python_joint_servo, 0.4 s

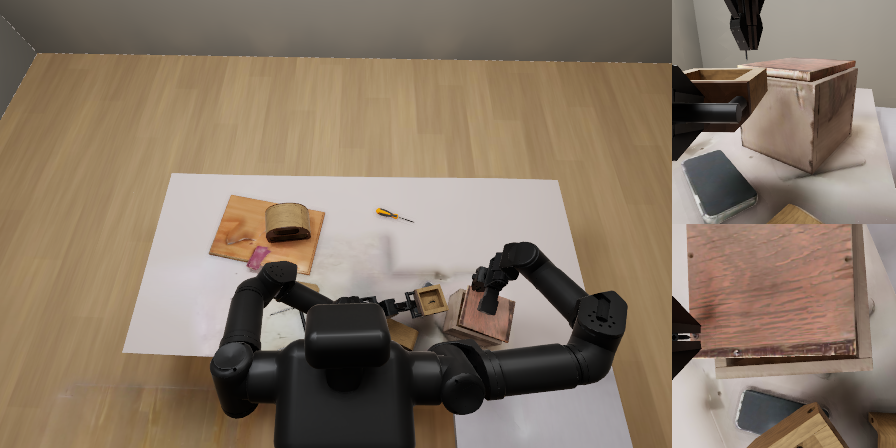R joints 55 -98 -25 -96 39 -44 38, 288 -466 185, -2 1 -100, 38 93 0, 6. L joints 122 172 53 -94 -27 29 14, 232 -238 139, 21 -92 -34, -8 33 -94, 14. Camera 6 3 1375, 40 2 -92, 1 -100 -2
right.servo_j([0.962, -1.710, -0.430, -1.669, 0.688, -0.773, 0.657])
right.gripper.move(0.006)
left.servo_j([2.126, 3.002, 0.930, -1.641, -0.475, 0.504, 0.253])
left.gripper.move(0.014)

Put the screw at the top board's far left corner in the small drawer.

right.servo_j([0.833, -1.548, -0.476, -1.796, 0.576, -0.825, 0.953])
right.gripper.move(0.000)
left.gripper.move(0.000)
